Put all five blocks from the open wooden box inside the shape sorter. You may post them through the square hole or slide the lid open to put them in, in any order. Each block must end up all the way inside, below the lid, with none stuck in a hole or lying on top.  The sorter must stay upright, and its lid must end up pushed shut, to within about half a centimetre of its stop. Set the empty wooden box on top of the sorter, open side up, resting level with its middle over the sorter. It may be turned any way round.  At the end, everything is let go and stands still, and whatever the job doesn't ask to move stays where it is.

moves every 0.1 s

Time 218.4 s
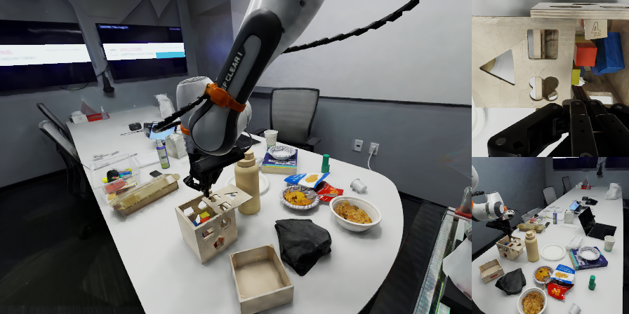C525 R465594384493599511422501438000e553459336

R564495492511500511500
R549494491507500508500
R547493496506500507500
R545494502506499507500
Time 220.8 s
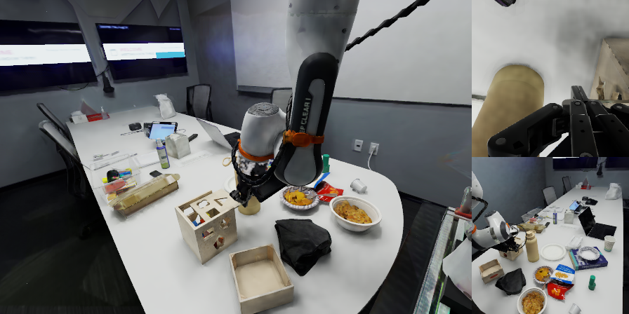C525 R493609387483596523422501437000e553458335

R481492490493501496500
R487493494495501497500
R490494494496500498500
R492495494496499498500
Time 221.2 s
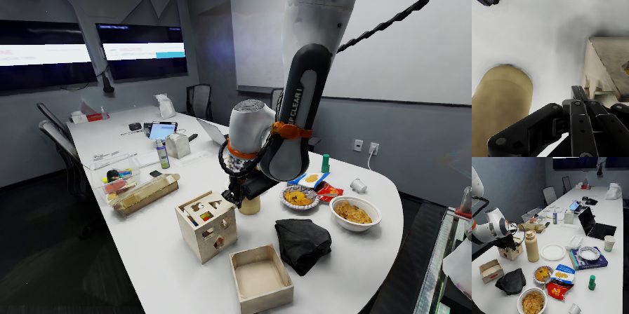C525 R489608385485597519421500438000e555458338

R492495494496499497500
R494495495497499498500
R494495496497499498500
R494495495496499498500
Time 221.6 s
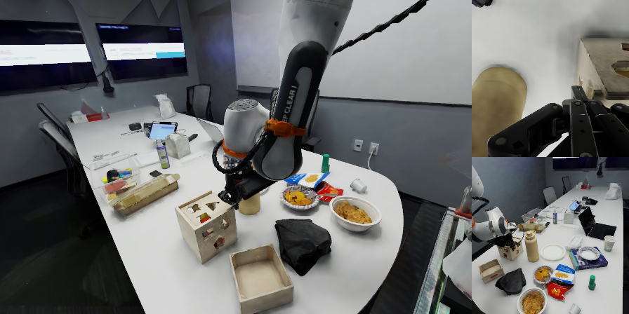C525 R487608383487598517421500439000e556458338

R494495494496499497500
R495495495496499497500
R497496497497499498500
R498496498498498499500
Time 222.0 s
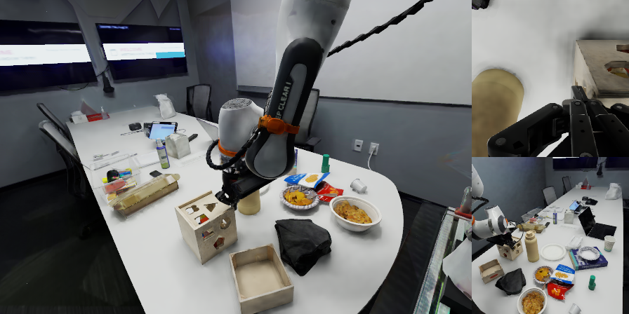C525 R485608382489598515421501439000e556458339

R499496498
R499497498
R499497498
R499497498
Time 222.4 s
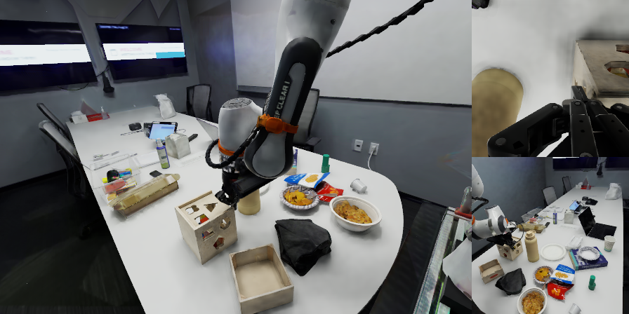C525 R485608382489598515421501438000e556458339

R499497498
R499497499
R500497499
R500498500
